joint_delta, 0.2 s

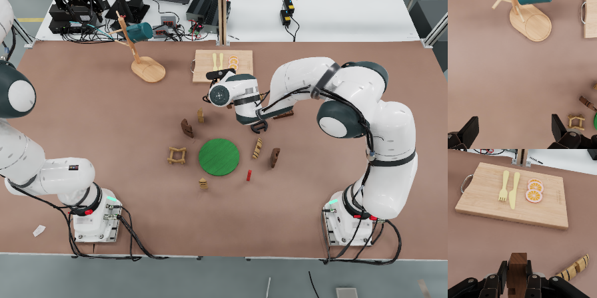R joints 58 29 -6 -106 -60 144 92, 505 -15 143, 65 -5 -76, 10 -98 15, 28. L joints 6 -1 -14 -86 2 84 -6, 534 473 496, -4 2 -100, -4 -100 -2, 90. Camera -281 -27 1123, 44 2 -90, 2 -100 -1

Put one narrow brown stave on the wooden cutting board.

R565532438511345497698473
